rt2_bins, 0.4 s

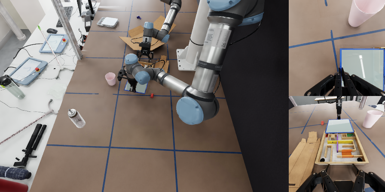R 414 62 13, 11 58 -81, 98 -18 0, 79. L 477 383 41, 0 -1 -100, -19 -98 1, 7. Camera 372 1111 1020, 2 -57 -82, -100 -3 -1

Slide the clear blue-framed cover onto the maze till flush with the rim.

0 128 128 128 128 128 128 23 125 113 129 128 128 128 254
